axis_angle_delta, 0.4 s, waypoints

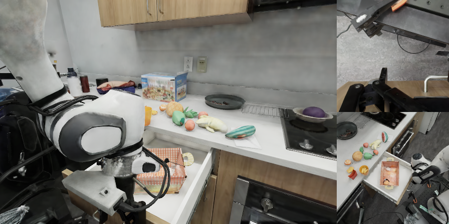R 261 -44 133, -24 -7 -97, -29 96 0, 88. Camera 169 -334 556, 64 67 -36, 72 -69 -1

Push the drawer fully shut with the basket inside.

position: 0.6 -0.2 -0.3; rotation: -0.71 -0.70 0.04 0.3; gripper: 8.8
